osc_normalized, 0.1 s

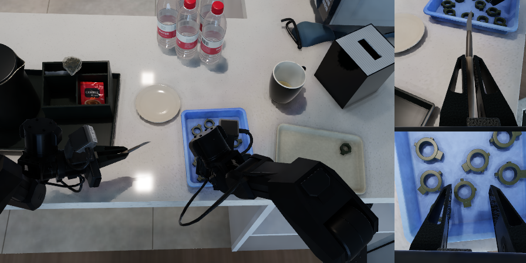R 381 -128 45, 57 -5 -82, -8 -100 0, 38. L 380 97 91, 33 -89 -31, -94 -34 0, 9. Camera 11 6 885, 47 -9 -88, -4 -100 8

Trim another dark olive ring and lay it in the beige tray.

[-0.002, 0.016, -0.048, 0.003, -0.004, 0.000, 0.25, 0.000, 0.000, 0.000, 0.000, 0.000, 0.000, 1.00]
